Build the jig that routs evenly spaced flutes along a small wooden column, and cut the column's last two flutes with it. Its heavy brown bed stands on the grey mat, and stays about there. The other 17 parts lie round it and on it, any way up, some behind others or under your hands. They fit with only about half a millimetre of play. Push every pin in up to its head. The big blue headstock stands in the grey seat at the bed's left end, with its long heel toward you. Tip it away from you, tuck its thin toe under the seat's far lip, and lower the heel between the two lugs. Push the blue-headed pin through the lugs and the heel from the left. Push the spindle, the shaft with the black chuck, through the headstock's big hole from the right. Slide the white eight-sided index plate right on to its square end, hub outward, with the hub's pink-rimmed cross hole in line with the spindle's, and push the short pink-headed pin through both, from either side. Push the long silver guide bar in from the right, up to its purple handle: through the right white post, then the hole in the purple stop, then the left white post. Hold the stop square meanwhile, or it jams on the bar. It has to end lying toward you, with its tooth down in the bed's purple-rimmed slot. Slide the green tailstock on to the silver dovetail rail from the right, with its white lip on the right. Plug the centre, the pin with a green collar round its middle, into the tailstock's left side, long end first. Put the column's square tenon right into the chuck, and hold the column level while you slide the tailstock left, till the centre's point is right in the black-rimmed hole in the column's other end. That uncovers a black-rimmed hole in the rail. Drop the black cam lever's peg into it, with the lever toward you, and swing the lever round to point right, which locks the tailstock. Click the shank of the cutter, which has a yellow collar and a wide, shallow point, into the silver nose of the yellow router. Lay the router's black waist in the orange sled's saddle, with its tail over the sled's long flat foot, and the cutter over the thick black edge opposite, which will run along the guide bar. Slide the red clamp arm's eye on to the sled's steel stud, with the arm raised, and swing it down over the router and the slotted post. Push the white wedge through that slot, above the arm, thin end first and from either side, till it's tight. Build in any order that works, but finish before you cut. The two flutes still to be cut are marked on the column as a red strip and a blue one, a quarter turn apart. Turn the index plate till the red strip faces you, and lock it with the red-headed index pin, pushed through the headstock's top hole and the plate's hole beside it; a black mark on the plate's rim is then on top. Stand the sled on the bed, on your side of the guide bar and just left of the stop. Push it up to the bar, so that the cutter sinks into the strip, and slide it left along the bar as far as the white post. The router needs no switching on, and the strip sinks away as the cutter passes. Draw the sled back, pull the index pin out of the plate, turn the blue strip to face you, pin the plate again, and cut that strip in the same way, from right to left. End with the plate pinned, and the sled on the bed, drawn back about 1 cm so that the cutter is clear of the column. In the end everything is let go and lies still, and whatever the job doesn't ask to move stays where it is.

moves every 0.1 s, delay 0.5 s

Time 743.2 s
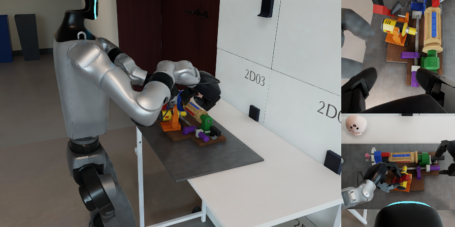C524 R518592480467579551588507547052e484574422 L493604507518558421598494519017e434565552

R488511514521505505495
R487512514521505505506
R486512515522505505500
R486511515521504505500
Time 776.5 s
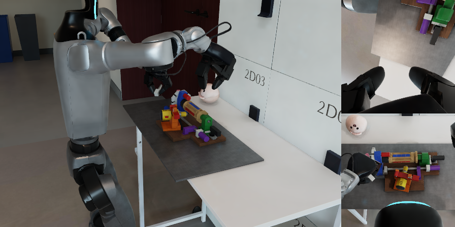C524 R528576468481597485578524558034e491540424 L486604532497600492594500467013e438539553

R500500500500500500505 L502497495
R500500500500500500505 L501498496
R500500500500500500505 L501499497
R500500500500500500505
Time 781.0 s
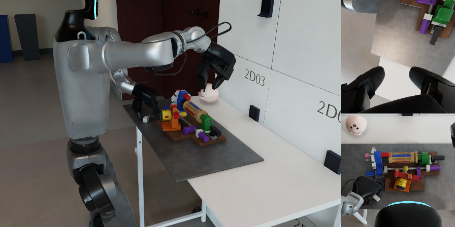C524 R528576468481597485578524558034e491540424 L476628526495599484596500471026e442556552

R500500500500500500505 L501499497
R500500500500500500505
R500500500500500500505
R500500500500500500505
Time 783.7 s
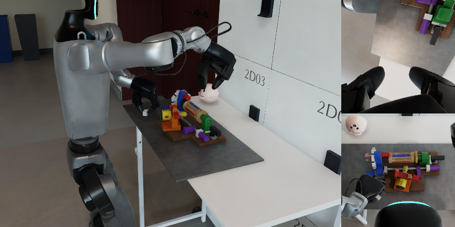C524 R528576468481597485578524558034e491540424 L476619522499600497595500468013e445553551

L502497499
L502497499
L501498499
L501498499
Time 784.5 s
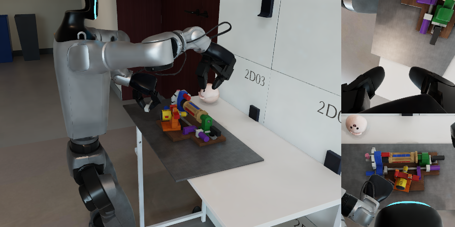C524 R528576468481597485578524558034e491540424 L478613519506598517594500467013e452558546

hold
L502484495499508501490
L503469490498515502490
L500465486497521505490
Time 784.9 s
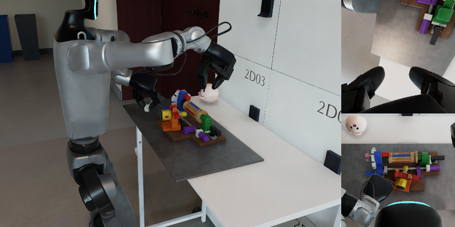C524 R528576468481597485578524558034e491540424 L478613518506598517594500467013e452556546

L494472484497521508490
L495483483497522508490
L495492484497522508490
L498500486497522507490
L501502488498521505490
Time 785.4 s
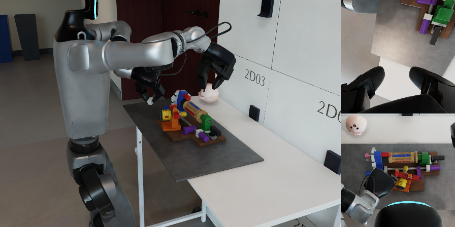C524 R528576468481597485578524558034e491540424 L482604517511598516590497456013e453547546

L502504488499521505490
L503504488499521504490
L504505488499521504490e501504501
L505506489499521504490e502508503
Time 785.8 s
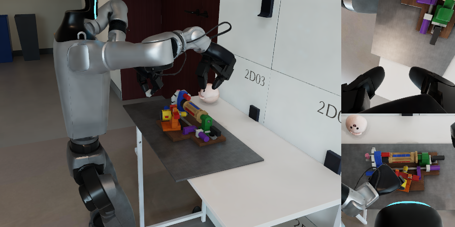C524 R528576468481597485578524558034e491540424 L481596511509599510575500434013e451530543

L506508488499522503490
L507511487499523502490
L506515489499520502490
L507514491498516501490e512518498
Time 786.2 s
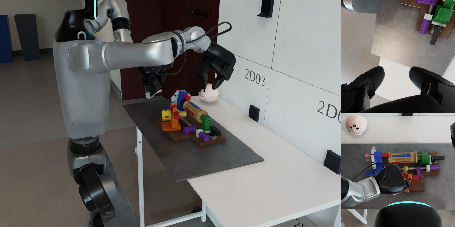C524 R528576468481597485578524558034e491540424 L482596505505600505553502415013e452527542

L507512494499512501490e508518500
L506507497499508500490
L507506500501504499490
L506507501500502500490
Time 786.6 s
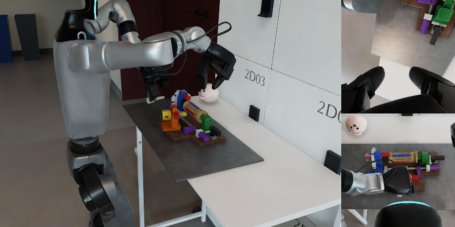C524 R528576468481597485578524558034e491540424 L483600500502600502529502404013e455531541

L507507501
L508507502
L508507502500501499490
L506506501
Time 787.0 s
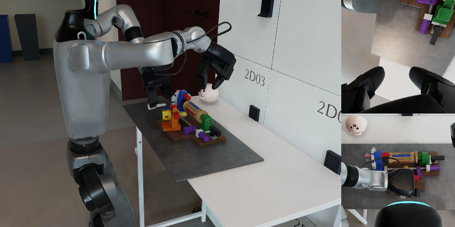C524 R528576468481597485578524558034e491540424 L484604498501600501518501402013e457535540

L505503501e499507503
L503501502e498505504
L504500502
L504499502
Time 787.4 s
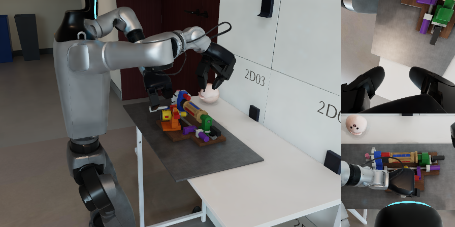C524 R528576468481597485578524558034e491540424 L485606498501600501516500401013e459537540

L503500502
L502500501
hold
hold
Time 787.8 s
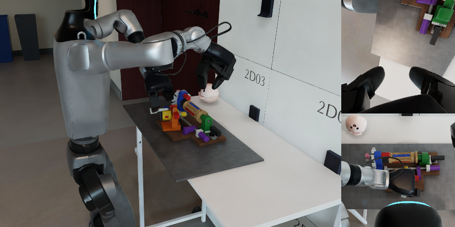C524 R528576468481597485578524558034e491540424 L485607498501600500514500401013e459539540

hold
hold
hold
L502501500499499504490
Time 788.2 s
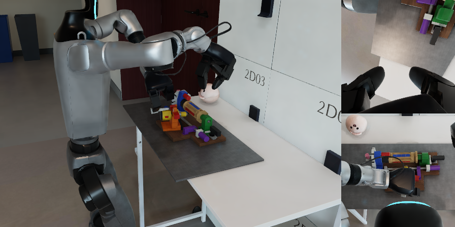C524 R528576468481597485578524558034e491540424 L486607499502600501515500401013e459539540

L505502500499499507490
L506502500499499508490
L506501499499499507490
L505500500499499504490
L505499499
L503499500
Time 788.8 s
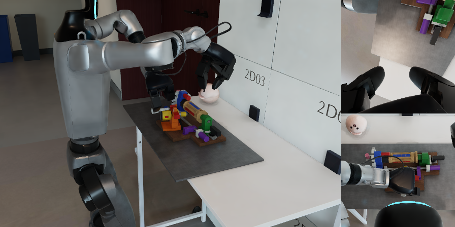C524 R528576468481597485578524558034e491540424 L487607499500600501515501401013e459539540

L502500499
L501500499
L502500497
L502499497
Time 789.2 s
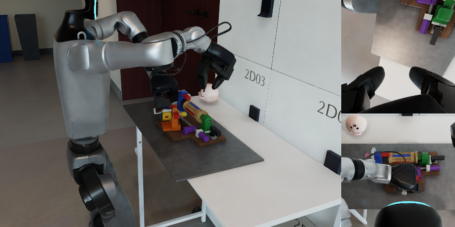C524 R528576468481597485578524558034e491540424 L489608499493600500516501401013e461540538

L502499497
L501499499
L502499500
L502499501
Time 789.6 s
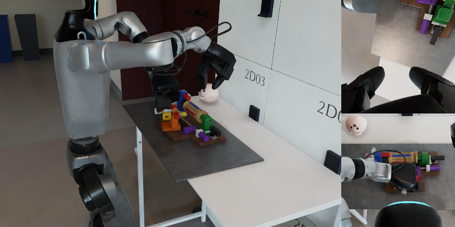C524 R528576468481597485578524558034e491540424 L489608499493600500516501401013e461540538

L502500502
L502500501
L502500501
L503499500
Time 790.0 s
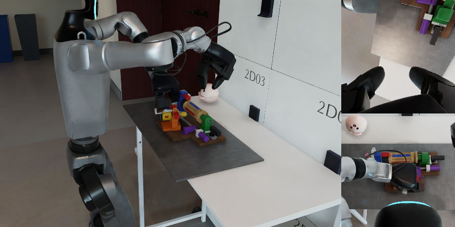C524 R528576468481597485578524558034e491540424 L489608499492600500516501401013e462541537

L503499499
L504500499
L505500499
L504499499
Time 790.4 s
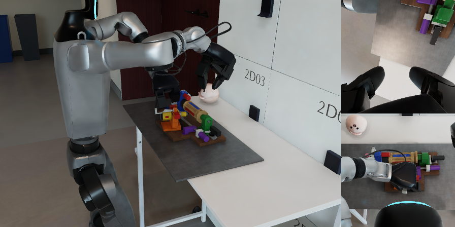C524 R528576468481597485578524558034e491540424 L490608499492600500516501401013e462541537

L503499500
L502499499
L501499499
hold
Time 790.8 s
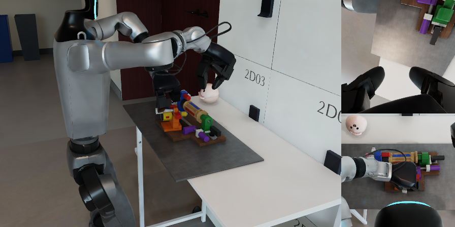C524 R528576468481597485578524558034e491540424 L490608499492600500516501401013e462541537

L500499498
hold
hold
hold
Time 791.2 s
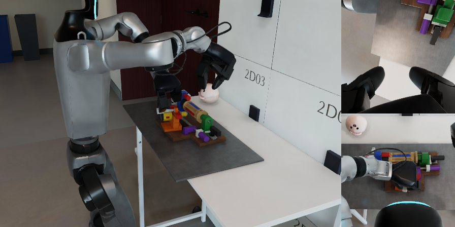C524 R528576468481597485578524558034e491540424 L491608500493600500516502401013e462541537

L500500500
L500500501
L501500502
L501500504
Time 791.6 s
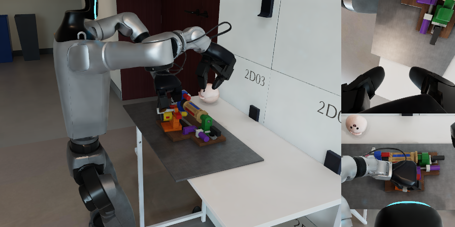C524 R528576468481597485578524558034e491540424 L491608499493600500516501401013e462541537

L501501504
L501501503
L501501504
L501501503
L501501503
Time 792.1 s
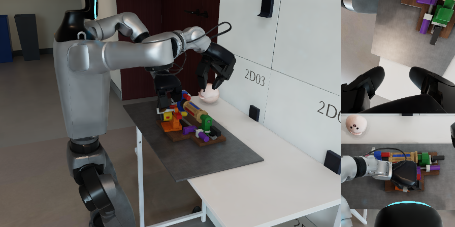C524 R528576468481597485578524558034e491540424 L491608499493600499516500401013e462541537

L501501503
L500501503
L500501502
hold
hold
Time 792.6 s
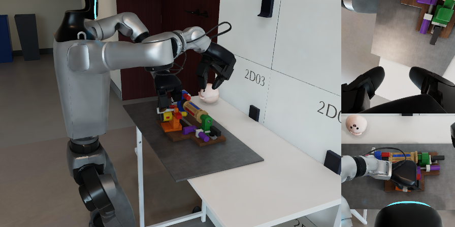C524 R528576468481597485578524558034e491540424 L491608499493600499516500401013e462541537

hold
L496500499
L493499499
L492499497
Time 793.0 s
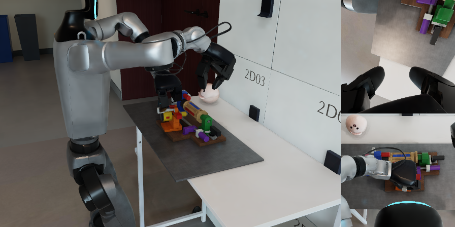C524 R528576468481597485578524558034e491540424 L491608500493600499516501401013e462541537

L493498496500499500490
L497498494501497500490
L500498493501496500490
L503497490500495499490
L503496489499495499490
L503496489499494499490
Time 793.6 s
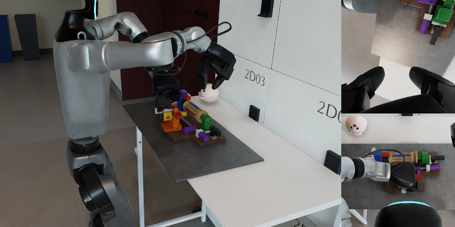C524 R528576468481597485578524558034e491540424 L489608500492600499517500401013e461541538

L503497489499495500490
L504497492499497500490
L505498495
L503498498
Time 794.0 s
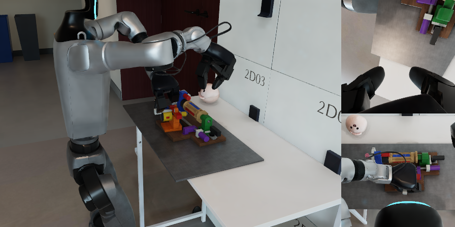C524 R528576468481597485578524558034e491540424 L489608498492600500523502403013e461540538

L503498498
L501498498
L502498497
L502499496
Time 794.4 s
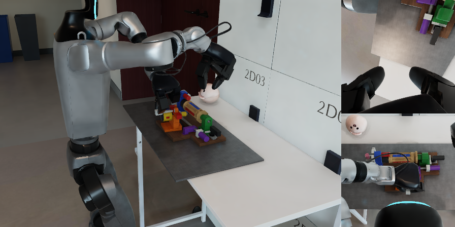C524 R528576468481597485578524558034e491540424 L490608496492600499527501404013e462540537

L502498497
L502498497
L501499498
L502499499
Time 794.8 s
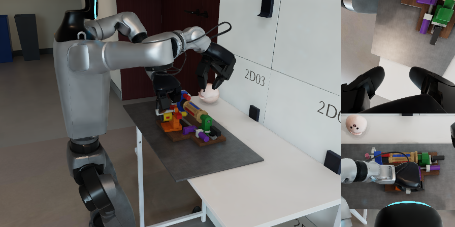C524 R528576468481597485578524558034e491540424 L491608496492600499527501404013e462541537

L501499500
hold
L501500500
L503500500
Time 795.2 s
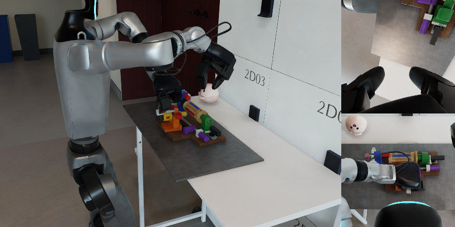C524 R528576468481597485578524558034e491540424 L491608496492600499527501404013e462541537

L504500500
L503500500
hold
hold
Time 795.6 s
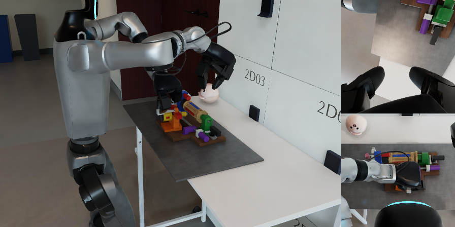C524 R528576468481597485578524558034e491540424 L491608496492600499527501404013e462541537

hold
L502499499500498499490
L503499498500496499490
L503499499500497500490
